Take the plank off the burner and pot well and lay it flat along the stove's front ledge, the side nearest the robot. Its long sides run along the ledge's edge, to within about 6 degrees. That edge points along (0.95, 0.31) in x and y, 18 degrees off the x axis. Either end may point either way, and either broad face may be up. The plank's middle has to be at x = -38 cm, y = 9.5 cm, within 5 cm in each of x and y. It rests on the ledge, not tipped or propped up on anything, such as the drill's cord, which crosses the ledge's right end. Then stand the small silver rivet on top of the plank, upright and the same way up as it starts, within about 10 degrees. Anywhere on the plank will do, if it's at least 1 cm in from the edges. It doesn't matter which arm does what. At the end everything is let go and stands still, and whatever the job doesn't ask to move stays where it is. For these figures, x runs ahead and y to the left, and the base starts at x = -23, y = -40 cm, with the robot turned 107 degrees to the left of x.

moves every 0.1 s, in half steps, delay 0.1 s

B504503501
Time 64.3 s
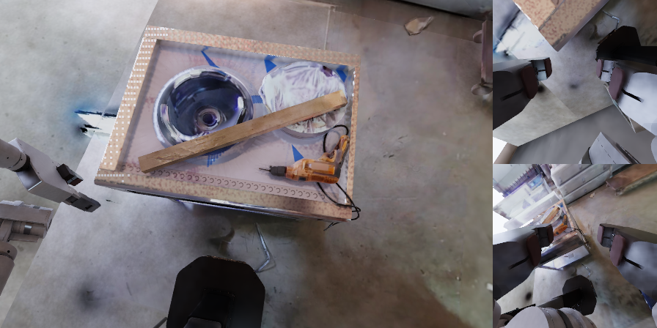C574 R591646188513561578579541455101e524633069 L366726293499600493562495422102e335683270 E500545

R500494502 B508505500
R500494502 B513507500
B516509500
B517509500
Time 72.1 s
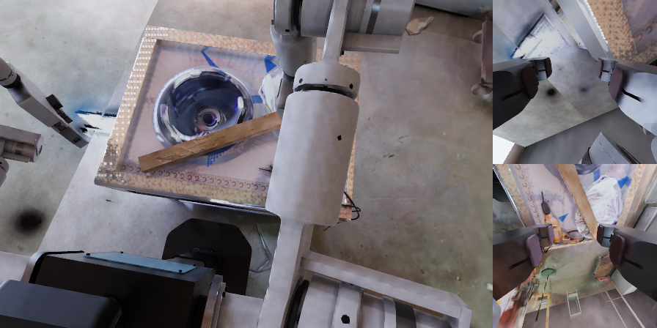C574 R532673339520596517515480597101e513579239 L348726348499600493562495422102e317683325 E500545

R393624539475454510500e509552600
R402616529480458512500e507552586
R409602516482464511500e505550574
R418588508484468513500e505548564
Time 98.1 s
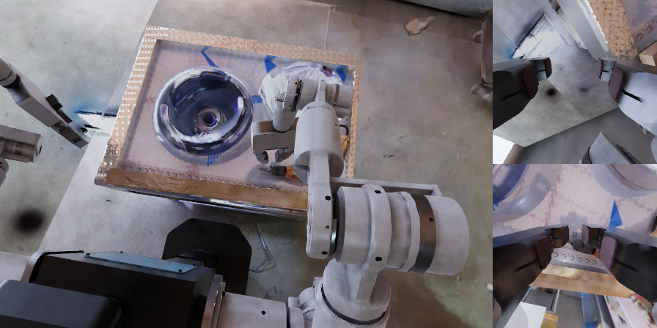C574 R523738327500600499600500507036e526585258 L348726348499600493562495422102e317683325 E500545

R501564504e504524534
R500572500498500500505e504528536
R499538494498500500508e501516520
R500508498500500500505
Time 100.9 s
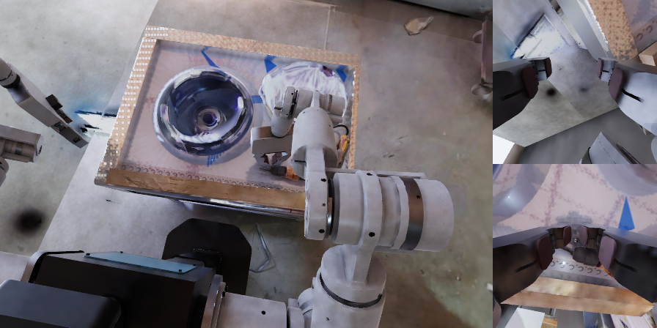C574 R523749327500600499600500507031e527589262 L348726348499600493562495422102e317683325 E500545

R500500500500500500506
hold
hold
hold
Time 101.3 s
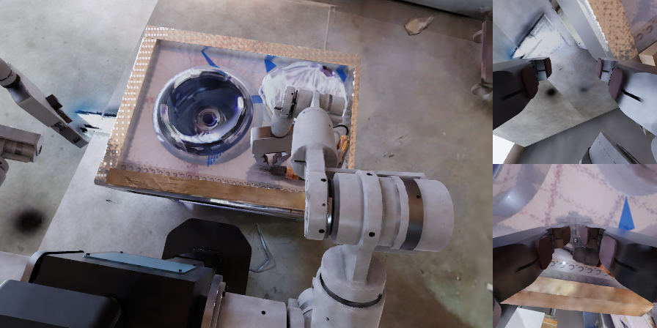C574 R523749327500600499600500507031e527589262 L348726348499600493562495422102e317683325 E500545

hold
R500500500500500500508
hold
hold
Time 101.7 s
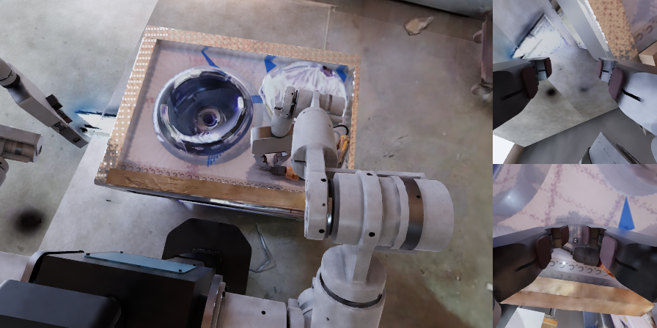C574 R523749327500600499600500507038e527589262 L348726348499600493562495422102e317683325 E500545

hold
hold
R500500500500500500505
R500500500500500500508
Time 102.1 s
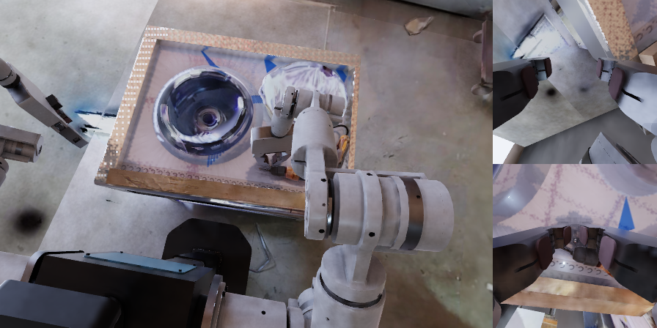C574 R523749327500600499600500507031e527589262 L348726348499600493562495422102e317683325 E500545

R500500498500500500506
hold
hold
hold
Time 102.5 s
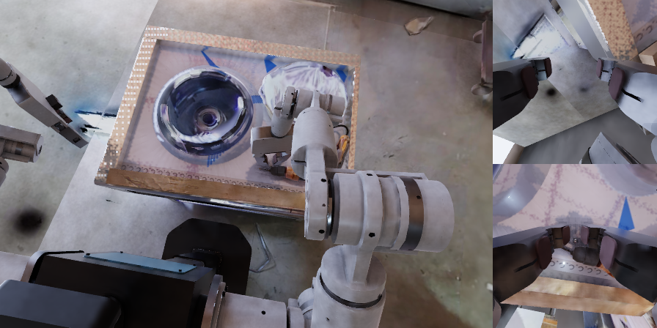C574 R523749327500600499600500507032e527589262 L348726348499600493562495422102e317683325 E500545

hold
R500500500500500500508
R500500500500500500505
hold
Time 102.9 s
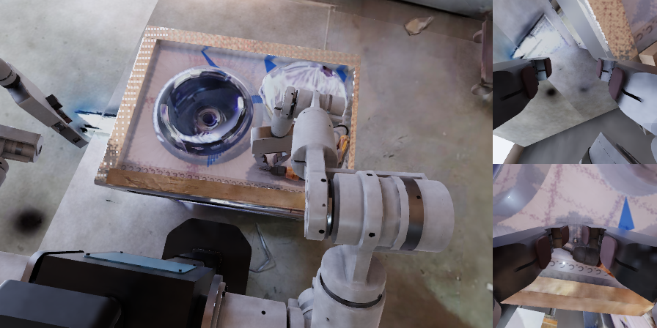C574 R523749327500600499600500507037e527589262 L348726348499600493562495422102e317683325 E500545

hold
hold
R500502500500500500505
R500500500500500500508
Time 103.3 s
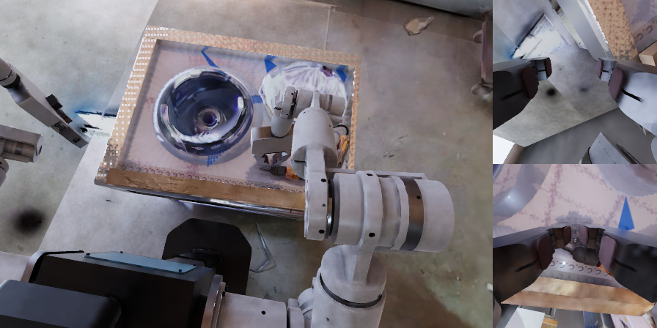C574 R523749327500600500600500507031e527589262 L348726348499600493562495422102e317683325 E500545

R500500500500500500505
hold
hold
hold
